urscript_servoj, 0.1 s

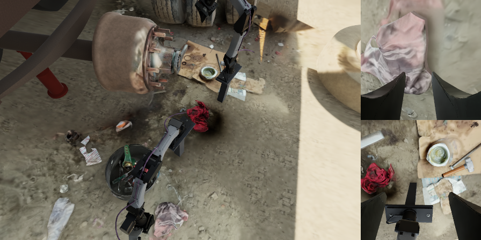R joints -11 85 110 -88 -5 -11, 269 -351 642, 46 0 -89, 2 -100 1, 87. L joints 100 171 118 -22 -26 -12, -155 791 104, -47 15 -87, 81 46 -36, 36. Camera -335 738 1387, 31 -41 -86, -80 -60 0
servoj([-0.1856, 1.4822, 1.9221, -1.5402, -0.0895, -0.1866]) # right
rq_move(0) # right
servoj([1.7483, 2.9824, 2.0563, -0.3885, -0.4543, -0.2076]) # left
rq_move(149) # left

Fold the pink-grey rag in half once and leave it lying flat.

servoj([1.7645, 3.0334, 2.1401, -0.4186, -0.4849, -0.2276]) # left
